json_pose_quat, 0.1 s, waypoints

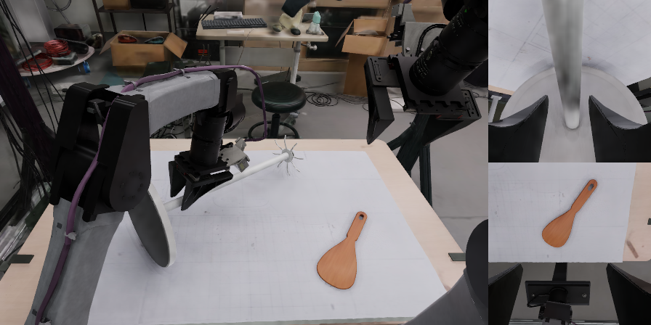R 272 -269 301, 46 2 -89, 0 -100 -2, 87. L 328 92 101, -14 20 -97, -80 -60 -1, 42. Camera -91 -6 548, 77 -5 -64, -4 -100 3
{"right": {"position": [0.272, -0.269, 0.301], "rotation": [0.009, -0.971, 0.001, -0.238], "gripper": 0.087}, "left": {"position": [0.328, 0.092, 0.101], "rotation": [0.059, -0.887, 0.445, 0.110], "gripper": 0.042}}

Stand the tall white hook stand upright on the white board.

{"right": {"position": [0.273, -0.269, 0.301]}, "left": {"position": [0.324, 0.094, 0.091], "rotation": [0.050, -0.890, 0.438, 0.121]}}
